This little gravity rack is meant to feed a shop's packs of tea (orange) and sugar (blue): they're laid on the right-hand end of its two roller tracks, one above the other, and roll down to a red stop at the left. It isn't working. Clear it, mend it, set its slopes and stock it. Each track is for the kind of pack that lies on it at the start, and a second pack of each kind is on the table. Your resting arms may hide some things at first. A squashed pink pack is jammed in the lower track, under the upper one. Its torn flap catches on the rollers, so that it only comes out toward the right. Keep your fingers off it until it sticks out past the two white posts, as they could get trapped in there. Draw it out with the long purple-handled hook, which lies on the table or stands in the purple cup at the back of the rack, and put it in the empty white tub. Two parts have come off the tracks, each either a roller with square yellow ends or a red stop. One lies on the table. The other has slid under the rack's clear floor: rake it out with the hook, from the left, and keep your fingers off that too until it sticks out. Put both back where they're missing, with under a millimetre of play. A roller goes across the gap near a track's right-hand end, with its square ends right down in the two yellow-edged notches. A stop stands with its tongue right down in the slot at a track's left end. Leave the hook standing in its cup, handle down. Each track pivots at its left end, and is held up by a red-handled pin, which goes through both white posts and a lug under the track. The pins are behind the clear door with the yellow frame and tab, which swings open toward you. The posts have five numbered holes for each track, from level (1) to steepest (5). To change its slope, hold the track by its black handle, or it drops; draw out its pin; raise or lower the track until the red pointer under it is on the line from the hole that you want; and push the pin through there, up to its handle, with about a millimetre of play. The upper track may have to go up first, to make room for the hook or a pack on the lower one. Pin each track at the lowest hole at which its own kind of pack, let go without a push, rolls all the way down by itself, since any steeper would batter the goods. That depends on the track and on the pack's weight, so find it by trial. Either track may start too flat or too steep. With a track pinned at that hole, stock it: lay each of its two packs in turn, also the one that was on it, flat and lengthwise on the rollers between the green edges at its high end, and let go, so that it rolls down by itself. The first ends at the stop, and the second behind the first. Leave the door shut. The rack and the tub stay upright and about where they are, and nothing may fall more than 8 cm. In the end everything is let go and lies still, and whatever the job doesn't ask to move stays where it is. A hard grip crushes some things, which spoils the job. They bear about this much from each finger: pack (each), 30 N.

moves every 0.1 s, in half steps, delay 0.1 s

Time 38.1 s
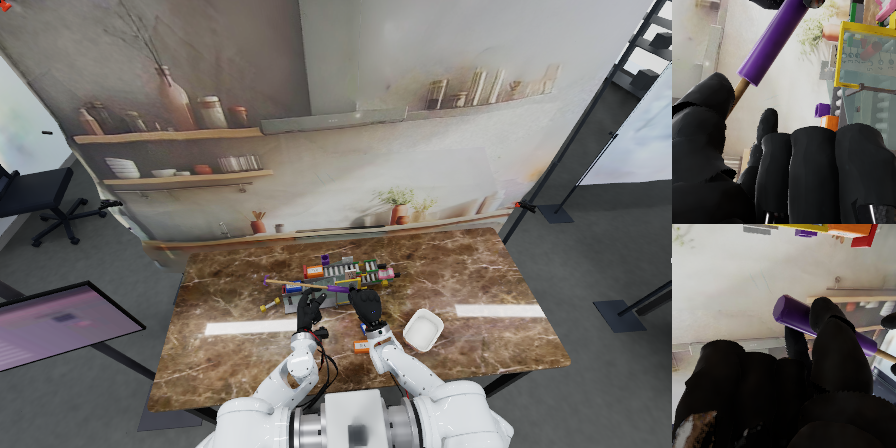C549 R507734377421526555477571434018e596743277 L484729373561453565464556574037e417743260

L531490520500500500491
L525492516500500500491
L513494509500500498467
L506498504500500498471
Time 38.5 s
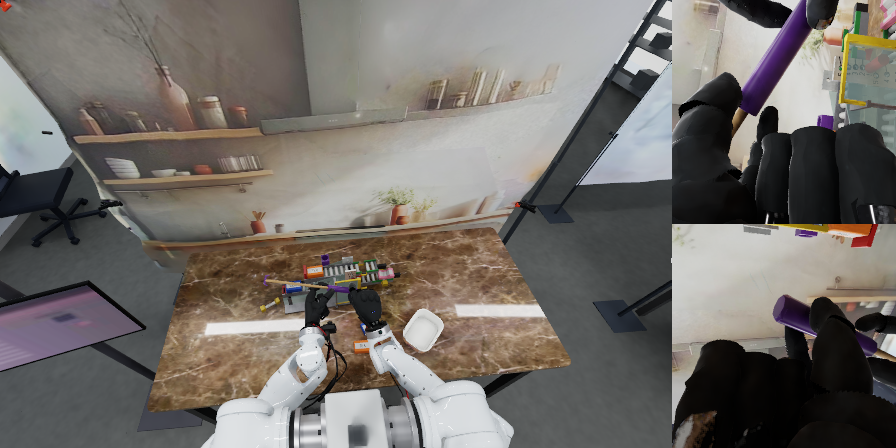C549 R507734377421526556477571434018e596743277 L489727376561453564464556575024e422746264

L504500502500500500486
L502500502498500500486
L502500502498500500486
hold
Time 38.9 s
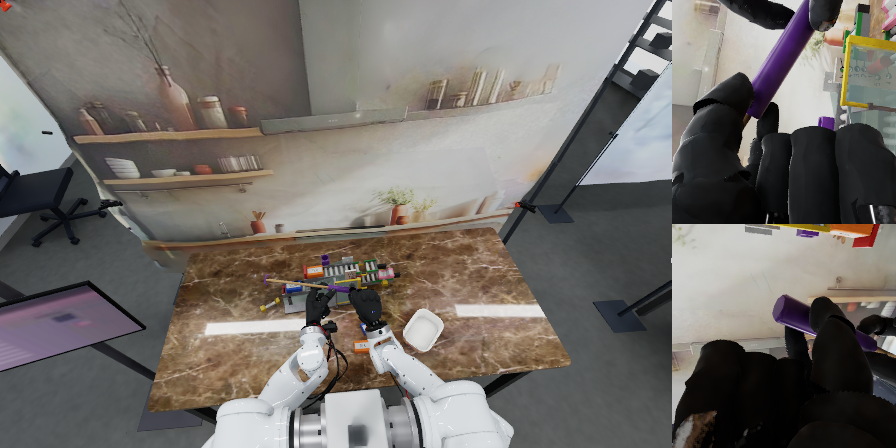C549 R507734378421526556477571434018e596743277 L490727376560453565464556574018e423746265

hold
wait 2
R498500500500500500525
R498500500500500500525
R498500500500500500517
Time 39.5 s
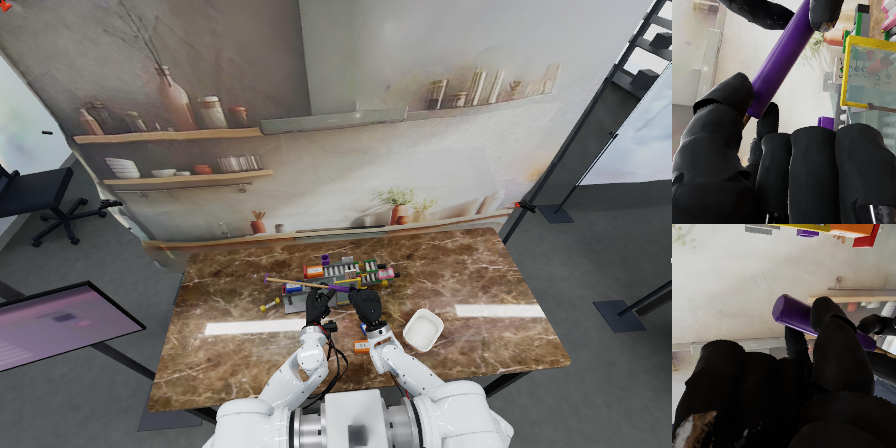C549 R507734377421526556477571434027e596743277 L490727377560454565464557574018e423747265

R504502502
R504502502
R504502502
R504502502
R513492489 L497496516503506510490
R522482474 L493494534506510523490
